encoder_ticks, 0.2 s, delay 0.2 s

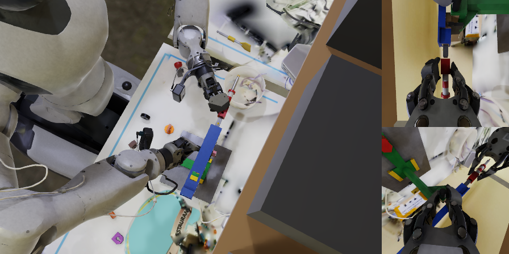R joints 35 -59 -62 -117 -101 7 12, 405 -37 200, 38 66 -64, -3 71 71, 15. L joints 16 -37 30 -105 126 42 -28, 435 100 219, 74 -67 -1, -1 1 -100, 23. Camera 508 -254 1199, -13 26 -96, 90 44 0
2451,1375,1337,721,896,2126,2184,15,2233,1632,2387,850,3483,2525,1731,23

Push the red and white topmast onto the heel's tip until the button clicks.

2451,1375,1337,721,896,2126,2185,0,2264,1626,2347,848,3490,2501,1731,0
